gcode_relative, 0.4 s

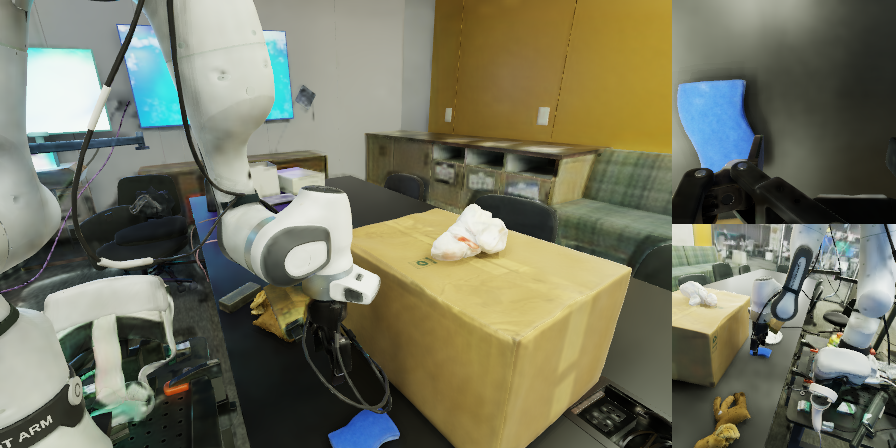R 406 39 92, -2 -2 -100, 0 100 -2, 89. Camera 242 -427 560, 36 87 -35, 92 -39 -4

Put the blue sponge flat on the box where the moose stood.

G91 G1 X4.5 Y-42.0 Z-8.2 A-0.1 B0.1 C9.7 S89.2
